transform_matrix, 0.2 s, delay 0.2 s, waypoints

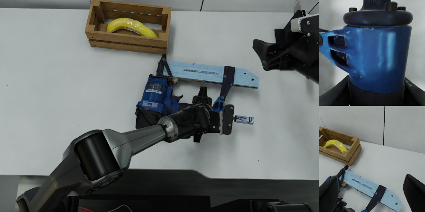R 356 -223 374, 73 34 -60, 35 -93 -10, 75. L 288 -116 55, 34 -21 -92, -93 9 -36, 51. Camera 35 17 920, 30 0 -95, 2 -100 1
right matrix: 0.590 0.352 0.727 0.356 0.136 -0.930 0.341 -0.223 0.796 -0.102 -0.596 0.374; gripper: 0.075
left matrix: -0.161 -0.928 0.337 0.288 -0.974 0.094 -0.206 -0.116 0.160 -0.361 -0.919 0.055; gripper: 0.051

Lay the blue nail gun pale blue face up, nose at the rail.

right matrix: 0.593 0.351 0.724 0.356 0.130 -0.930 0.344 -0.222 0.794 -0.110 -0.597 0.374; gripper: 0.076
left matrix: -0.161 -0.938 0.307 0.284 -0.982 0.123 -0.141 -0.102 0.094 -0.324 -0.941 0.032; gripper: 0.012
